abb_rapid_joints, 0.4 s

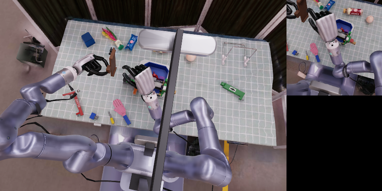R joints 79 -115 19 -86 -80 106 -34, 330 137 428, 13 99 -3, 25 0 97, 35, tips -29 93 114, -48 121 138, -41 79 80, -55 82 68, -71 77 58. L joints -27 -4 -26 -119 -60 -31 58, 344 216 389, 0 -98 -21, 94 7 -32, 27, tips 9 100 121, 30 119 148, 33 77 94, 46 80 80, 63 78 73. Camera 20 15 1177, 28 4 -96, 14 -99 0
T_ROB_R: MoveAbsJ [79.2,-115.5,19.3,-86.3,-80.4,105.9,-34.1], vmax, fine, tool0;
T_ROB_R: g_MoveTo 35.1;
T_ROB_R: Set_thumb [-29.3,92.8,114.3];
T_ROB_R: Set_index [-47.5,120.7,137.7];
T_ROB_R: Set_middle [-41.5,78.6,80.2];
T_ROB_R: Set_ring [-55.1,82.1,68.0];
T_ROB_R: Set_little [-70.6,76.8,57.9];
T_ROB_L: MoveAbsJ [-26.7,-4.0,-26.5,-118.8,-59.9,-31.3,57.6], vmax, fine, tool0;
T_ROB_L: g_MoveTo 27.3;
T_ROB_L: Set_thumb [9.5,100.3,121.0];
T_ROB_L: Set_index [30.0,119.3,148.1];
T_ROB_L: Set_middle [32.6,77.4,94.2];
T_ROB_L: Set_ring [45.6,80.3,80.0];
T_ROB_L: Set_little [62.6,77.8,72.8];

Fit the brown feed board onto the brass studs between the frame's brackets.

T_ROB_R: MoveAbsJ [79.3,-115.4,19.2,-86.3,-80.3,106.0,-34.1], vmax, fine, tool0;
T_ROB_R: g_MoveTo 41.7;
T_ROB_R: Set_thumb [-29.0,93.1,113.6];
T_ROB_R: Set_index [-47.4,119.9,137.5];
T_ROB_R: Set_middle [-41.4,78.6,80.1];
T_ROB_L: MoveAbsJ [-27.0,-2.1,-26.4,-119.5,-59.7,-34.9,52.6], vmax, fine, tool0;
T_ROB_L: g_MoveTo 5.9;
T_ROB_L: Set_thumb [9.5,100.2,121.2];
T_ROB_L: Set_index [29.9,118.4,147.8];
T_ROB_L: Set_little [62.5,77.8,72.7];
